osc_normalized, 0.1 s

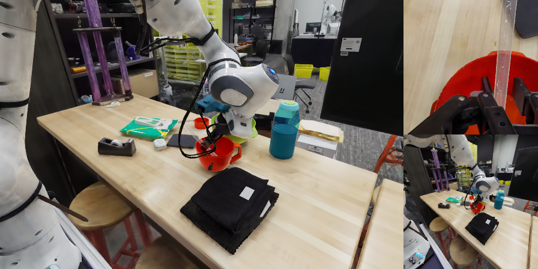R 526 -60 71, -5 59 -81, 100 9 1, 29. Camera -28 -473 482, 70 54 -47, 61 -79 -2

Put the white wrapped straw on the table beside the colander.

[0.000, 0.003, -0.005, 0.001, 0.000, -0.012, 0.80]
